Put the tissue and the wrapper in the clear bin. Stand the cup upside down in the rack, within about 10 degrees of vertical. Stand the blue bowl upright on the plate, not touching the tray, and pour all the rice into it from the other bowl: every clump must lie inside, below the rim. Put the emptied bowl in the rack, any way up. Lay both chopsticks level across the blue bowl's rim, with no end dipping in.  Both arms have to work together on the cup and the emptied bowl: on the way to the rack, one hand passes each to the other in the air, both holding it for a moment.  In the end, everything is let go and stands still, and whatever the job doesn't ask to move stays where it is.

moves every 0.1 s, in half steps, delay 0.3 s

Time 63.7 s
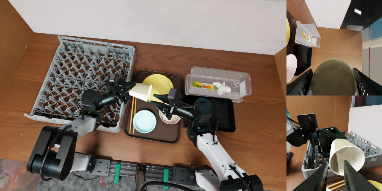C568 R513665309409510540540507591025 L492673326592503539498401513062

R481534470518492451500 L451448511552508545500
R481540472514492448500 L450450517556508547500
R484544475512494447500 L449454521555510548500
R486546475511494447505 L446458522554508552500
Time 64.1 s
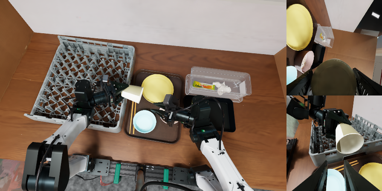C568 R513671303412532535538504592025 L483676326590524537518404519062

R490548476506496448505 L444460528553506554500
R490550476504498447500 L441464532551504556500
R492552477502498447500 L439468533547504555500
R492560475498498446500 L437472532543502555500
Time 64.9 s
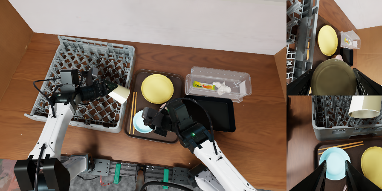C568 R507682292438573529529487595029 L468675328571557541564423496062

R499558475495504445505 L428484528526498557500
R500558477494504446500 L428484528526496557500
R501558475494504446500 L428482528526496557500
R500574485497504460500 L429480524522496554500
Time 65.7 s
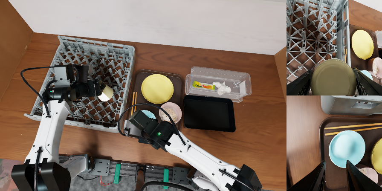C568 R501695287477594526519478596032 L451678333536579551593467486062

R519542478493500488500 L449466519520496539500
R517538478493498488500 L462476517517496528500
R517540476491498487500 L473486513516498519500
R515540475491498489500 L479496507511498513500
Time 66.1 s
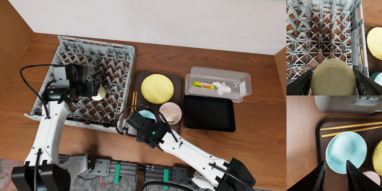C568 R502699288480594527520477595032 L444678334520581555598486485062

R515540475491498489500 L484508500505498512500
R515540475491498489500 L487508501506498510500
R515538475491498489500 L487506501506498508500
R515538475491496489500 L487504501506498508500
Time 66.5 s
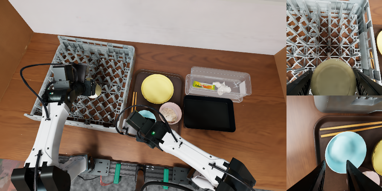C568 R502700288481594527520477595032 L441679335513580558599494485062

R514532479492498490500 L489502501504498507500
R513526483494498492500 L491494502505498505500
R513526483494498492500 L491492502505498504500
R513526483494498492500 L494490500505500504500
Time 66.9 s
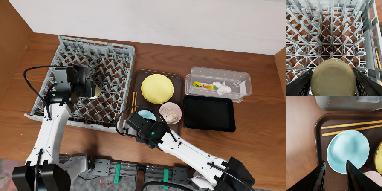C568 R502701287482595526520478595032 L440682336511580559599497486062

R513526483494498492500 L496490501
R513526483494498492500 L496490501
R508520488495498495500 L496488501
R504512493 L496488501
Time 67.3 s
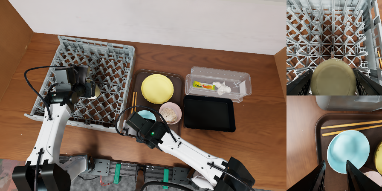C568 R503702286483595525520478596032 L439682336510580559599498485062

R501506496 L496488501
R501504496 L496488501
R501504496 L496488501
R501502498 L496490501
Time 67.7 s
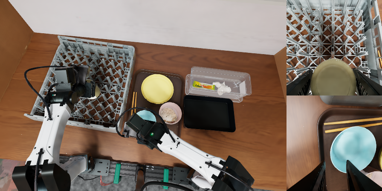C568 R504704285484596523519479596032 L439682336510580559599498485062

L496494501
hold
hold
hold
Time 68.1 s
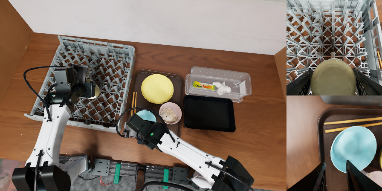C568 R504704285485596523519480596032 L439681336510579560599499485062

R501522498 L500510500
R502544499 L501520498
R504554499 L501536496
R504550499 L501544496
R501542502 L501554496
R501538502 L501564498
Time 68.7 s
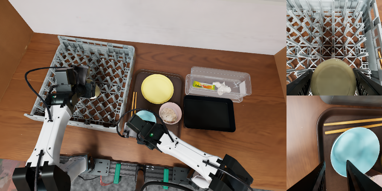C568 R504709285484596524519479596032 L439683336510578561599499485062

R503536503 L499568496
R503530503 L499568496494500498500
R503524503 L500562494492500498500
R503516503 L501542496492500500500
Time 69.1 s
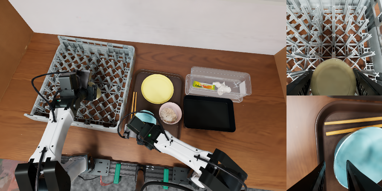C568 R503716286484596523519480596032 L439691336510577563599500485062

R503508503 L501536496494500500500
R503504503 L500532500
R503502503 L501536498494500498500
R503502503 L501536496492500498500
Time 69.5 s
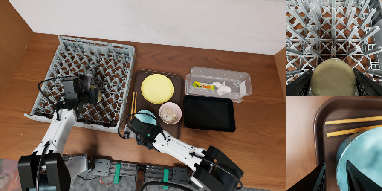C568 R503719285485596523519480596032 L439697336510577563599500485062

R503502503 L501532496494500498500
R503502503 L501532498
R503502503 L501532498
L501528496494500500500
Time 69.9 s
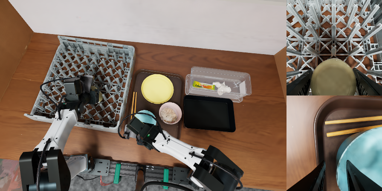C568 R503719285485596523519480596032 L439701336510577563599500485062

L501522496494500500500
L499516498
L501514498
L501514498
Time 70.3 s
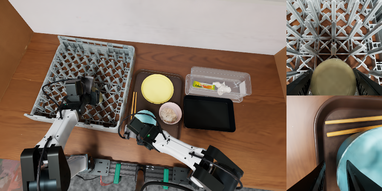C568 R503719285485596523518480596032 L439703335510578562599500485062

L501514498
L501514498
L501514498
L501514498
L501510498
L500506500
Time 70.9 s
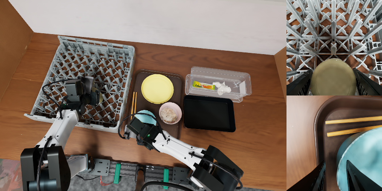C568 R503719285485596523518480596032 L439703335510578562599500485062

hold
R499500502500500500492 L500502500498498499514
R499500502500500500492 L500502500500500500511
R500500500500500500484 L500500500500498500506
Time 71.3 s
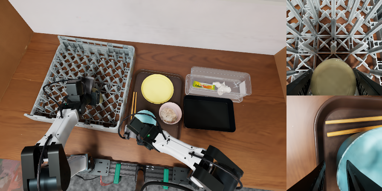C568 R503719285485596523518480596032 L439705335510579561599499485062

R499498502500500500484
R499498502500500500487
R499498502500500500491
R498498499500500500494
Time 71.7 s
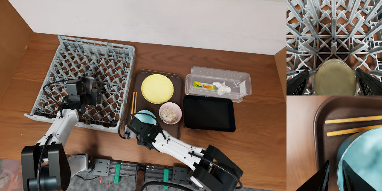C568 R503720286485596523518480596013 L439705335509579561599500485073

hold
hold
hold
hold
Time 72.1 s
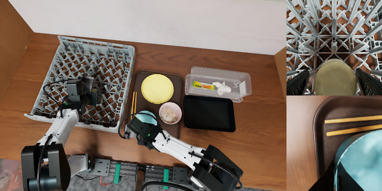C568 R504720286485596523518480596004 L439705335509579561599500485073

hold
hold
hold
hold
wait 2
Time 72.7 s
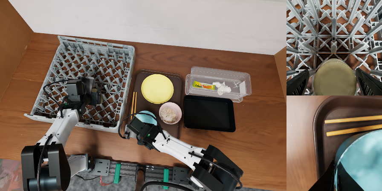C568 R504720286485596523518480596004 L439705335509579561599500485073

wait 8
R497498503
R497498503
hold
R498498501
hold
hold
hold
hold
hold
hold
R492456508 L500454500
R484412514 L500406500
R480378519505500505498 L509358511515504498494
R480362519508500510498 L521332522532508498494
R495394532509506511498 L538368498534514497484
R503430549508510508498 L551402481533520495484
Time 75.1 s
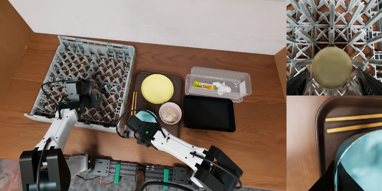C568 R503711286490597520517482597004 L439698331509583555599498486070

R516460554505514505498 L559422468531522492491
R514476539501510502498 L545456471519516493500
R516492548500512500498 L546466467514516494484
R521502560498514499498 L551466464517518492492
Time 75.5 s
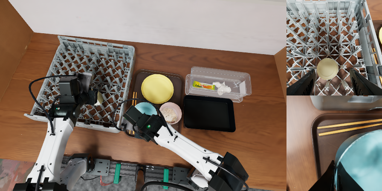C568 R503697292486596524523479595004 L446679329515571569598501478052

R525506575500518500498 L558454454521520491493
R519504553500512500498 L542462468517516492500
R516502554500512500498 L523480486508508494500
R517500567499516502498 L511502497
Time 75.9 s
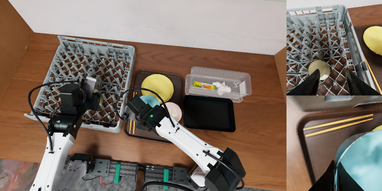C568 R506696302489596525532479593004 L453673322523563574595502469041

R523502581499520502498 L509506498
R527504582500520500498 L506502500
R526506580500520500498 L504500501
R526504578500520500498
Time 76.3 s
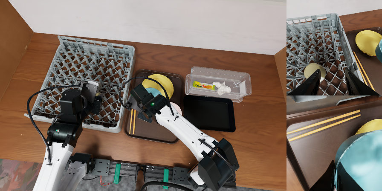C568 R508696313491596527540479589004 L456671321526560576594502466038

R528506578500522500498 L504500501
R530508581500524500498 L504500501
R527510574499522502498 L504500501
R523528558498520501498
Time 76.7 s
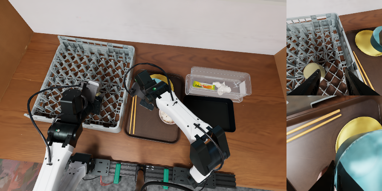C568 R512697326494596527549479584004 L456671321526560576594502467038

R520544547498516499498
R513560528498512499498
R508562517500508500498
R510558503
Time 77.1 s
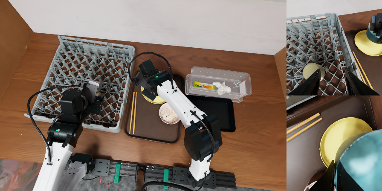C568 R515701337496596527557480579004 L456671320527560575594501466038

R515550492495504496498
R518550488493504496498
R515546490495504496498
R515546492497504497498
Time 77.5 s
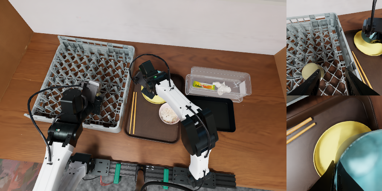C568 R514708340495596529559479578004 L456671320527560575594501466038

R515544490495504496498
R518542488495504496498
R515540490495504496498
R515540490495504496498
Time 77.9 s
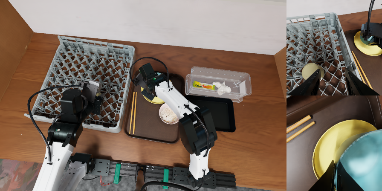C568 R514712340495595530559479578004 L456671320527560575594501466038

R515540490495504496498
R515534490495504496498
R517528490495504496498
R515522490495504496498
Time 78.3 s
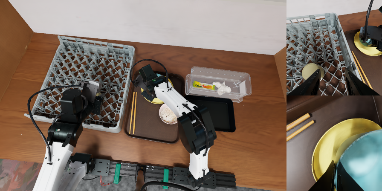C568 R514715340495595530559479578004 L456671321527560575594501466038

R515522490495504496498
R515522492495504496498
R515520492495504496498
R515520492497504497498
R515518492497504497498
R515518492497504497498
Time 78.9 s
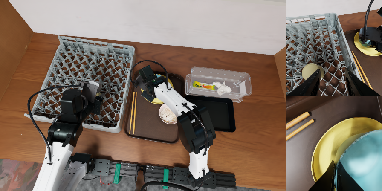C568 R514716340495596529559479578004 L456671321527560575594501466038

R515518492497504497498
R515518492497504497498
R515518490497504497498
R515518490497504497498
R514514494497504497498
R511508497
R511508497
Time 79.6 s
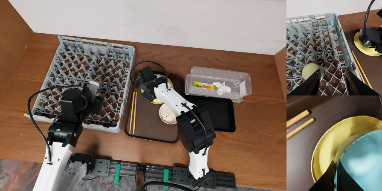C568 R515717339496596528559479578004 L456671321527560575594501466038

R511508497
R511508497
R509508496
R509508496
R509508496
R507508496
R507508496
R505506495
R505506497
R505506497
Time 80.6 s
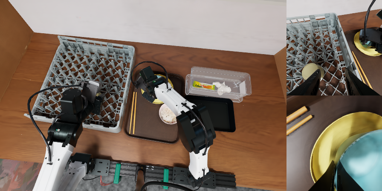C568 R516717339497596528560479578004 L457671321527560575594501466038

R505506497498502499526
R503506497498502499526
R503506497498502499516
R503506497
R503506497
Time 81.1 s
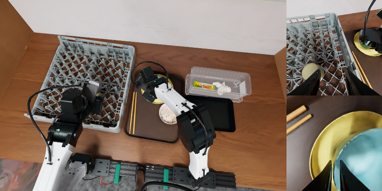C568 R516717339497596528560479577027 L457671321527560575594501466038

R503506497
R492460498
R484414498
R474376503503502503500
R467356507512504510500
R480388490507516512500
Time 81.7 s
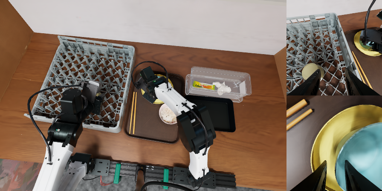C568 R518715336500598522560482578028 L457671321527560575594501466038

R489412480506528516500
R499434475503538519500
R506448471499544518500
R511460461494548521500
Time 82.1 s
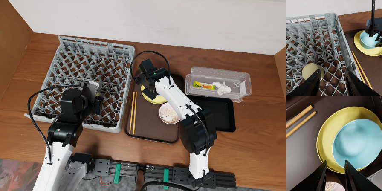C568 R518703335501598520567484573028 L457671321527560575594501466038

R516470457490550520500
R521472456490550522500
R520470458490552522500
R518468457492552523500
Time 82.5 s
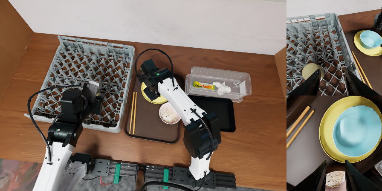C568 R520700330501599516582490556028 L457671321527560575594501466038

R516470457492552523500
R516472457490550522500
R518474457490550522500
R518474457490550522500
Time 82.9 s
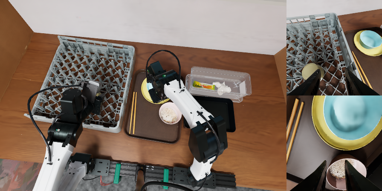C568 R525700324498599510594499533028 L457671321527560575594501466038

R516474457490550522500
R516472457490550522500
R514474456488550522500
R516476457488550522500
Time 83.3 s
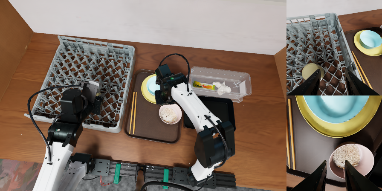C568 R530700318493600504600507507028 L457671321527560575594501466038

R514476458490550522500
R514476456490550520500
R514476458490550520500
R515476461490550520500
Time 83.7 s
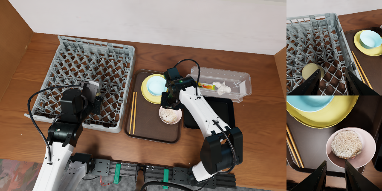C568 R535700311487599499597513479028 L457671321527560575594501466038

R515478461488550522500
R516480459488550522500
R514480458488550520500
R514480458488550520500
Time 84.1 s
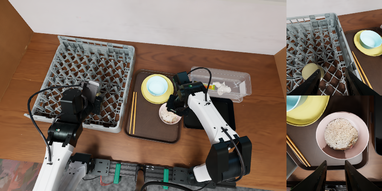C568 R539699305480598497587517453028 L457671321527560575594501466038

R513480460490548520500
R513482460490548520500
R513482460488548520500
R503494474493534517500
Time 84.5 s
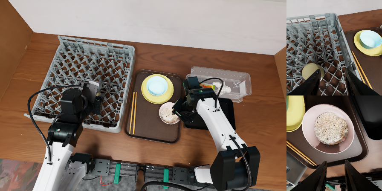C568 R544699299472596497570518431028 L457671321527560575594501466038

R493506488496522513500
R488512492499510510500
R490510499502506509500
R490508499502504507500
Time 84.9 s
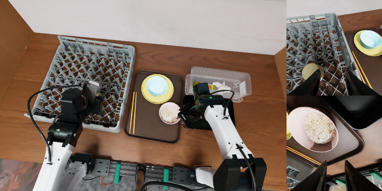C568 R547700294466594497553516417028 L457671321527560575594501466038

R492508500502504507500
R492510500500504506500
R492510500500502506500
R492508500
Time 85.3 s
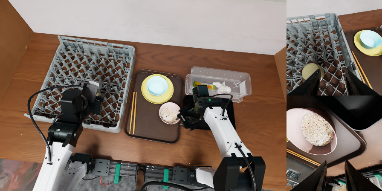C568 R546703295465594498550517415028 L457671321527560575594501466038

R490504497
R492500498
R492498500
R492498500
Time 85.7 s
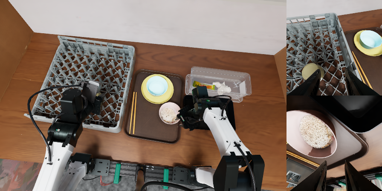C568 R546705295465594498549517414028 L457671321527560575594501466038

R492498498
R492498498
R492496500
R492496500
R492496500
R492496500
R492496500
R492496500
R494496500
R496498499
hold
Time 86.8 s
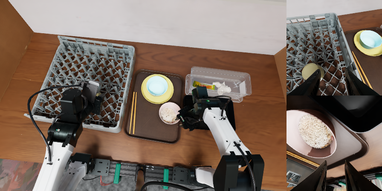C568 R546705294464593498549517414028 L457671321527560575594501466038

hold
hold
hold
R501518504
